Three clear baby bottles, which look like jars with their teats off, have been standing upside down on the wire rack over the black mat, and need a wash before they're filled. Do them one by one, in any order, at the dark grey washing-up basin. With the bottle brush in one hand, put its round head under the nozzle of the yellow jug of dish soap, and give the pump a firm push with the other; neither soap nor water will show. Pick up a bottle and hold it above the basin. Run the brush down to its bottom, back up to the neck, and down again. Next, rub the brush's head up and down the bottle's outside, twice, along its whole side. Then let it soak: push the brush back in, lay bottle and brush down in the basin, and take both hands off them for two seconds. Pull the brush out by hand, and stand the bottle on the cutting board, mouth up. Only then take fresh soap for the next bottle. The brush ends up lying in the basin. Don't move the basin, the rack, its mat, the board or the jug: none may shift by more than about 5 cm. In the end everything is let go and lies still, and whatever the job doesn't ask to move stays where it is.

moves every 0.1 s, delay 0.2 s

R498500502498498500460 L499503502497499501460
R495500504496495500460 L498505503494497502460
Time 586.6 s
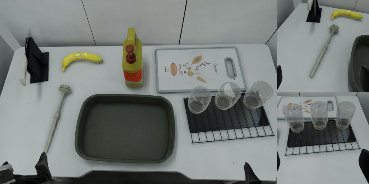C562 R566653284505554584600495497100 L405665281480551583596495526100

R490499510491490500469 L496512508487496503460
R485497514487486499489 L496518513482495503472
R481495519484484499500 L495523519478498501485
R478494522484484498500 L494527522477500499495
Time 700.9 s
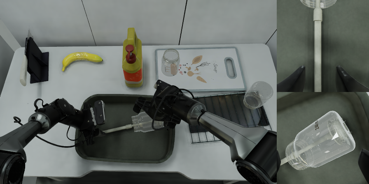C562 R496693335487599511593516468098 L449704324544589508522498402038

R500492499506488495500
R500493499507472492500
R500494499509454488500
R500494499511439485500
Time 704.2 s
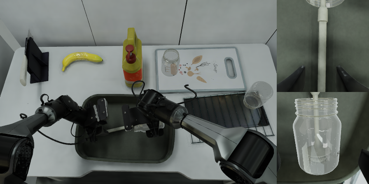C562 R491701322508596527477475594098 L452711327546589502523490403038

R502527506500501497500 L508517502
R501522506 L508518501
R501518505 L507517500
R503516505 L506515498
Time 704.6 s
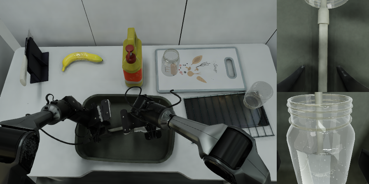C562 R491710323513595527477477594098 L454715328547588501522490403038

R504512504500501498460 L504511497499501500462
R504509503500501498460 L502508496499501500462
R503507502500501498469 L501506496499501501477
R503506501500501499478 L500506496498500501486
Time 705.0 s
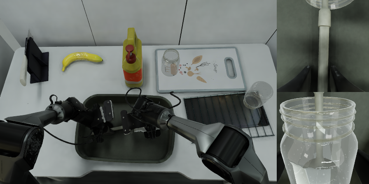C562 R491712323513595527477476594081 L455717328547588502522490403020

R503506501500501499478 L500506496498499501486
R503506501500501499478 L501506496498499501486
R503502501 L500501496
R503499501 L500497497
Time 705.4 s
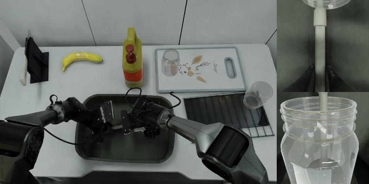C562 R491712324513595527477476594077 L455717328548588502521491403015

R503491500 L500488497
R503483500 L500478497
R502481500 L500476499
R501478501 L502477500
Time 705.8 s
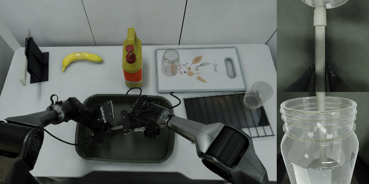C562 R492712323514595527477476594077 L455716327546589500523489403015

R498480502 L502485501
R497484502 L502490501
R497487502 L502493501
R497488502 L502493501
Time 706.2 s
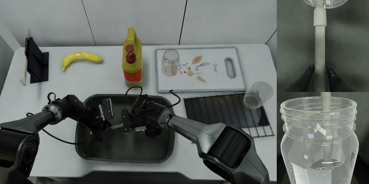C562 R493710323516595527477477595077 L455712327546589500523488404015

R497488502 L502493502
R497488502 L502495501
R498490502 L501497501
R499494501
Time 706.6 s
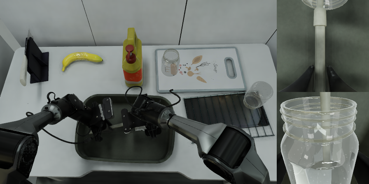C562 R493709324515595527477476594077 L455710327546589500522489403015

R499497499
hold
hold
hold
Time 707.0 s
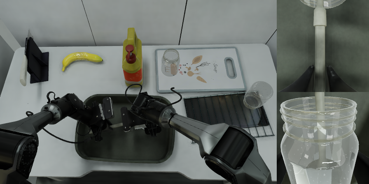C562 R492707324514595528477476594077 L455710327547588500522489403015

hold
R499495500502500500490 L500492499
R499489500504500501490 L500483498500501501490
R501477501509500502490 L495467497501500504490
R503469502513500503490 L490455496502500506490
